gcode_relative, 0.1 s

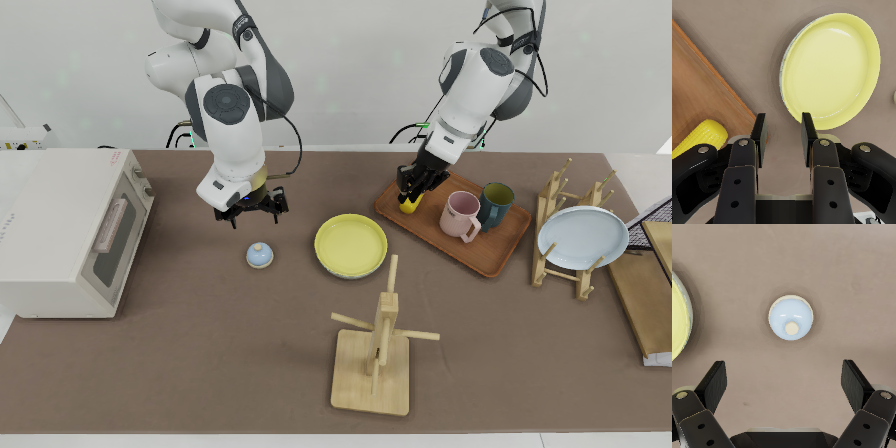R 518 -205 163, -8 -1 -100, 14 -99 0, 87. L 450 141 169, 11 -32 -94, 31 -89 34, 30. Camera 1049 -55 881, -59 3 -81, 2 100 2

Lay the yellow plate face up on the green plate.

T1 G91 G1 X0.0 Y0.0 Z0.0 A0.0 B0.0 C0.0 S87.4
T2 G91 G1 X-0.2 Y-0.4 Z0.5 A0.0 B0.0 C0.0 S29.9
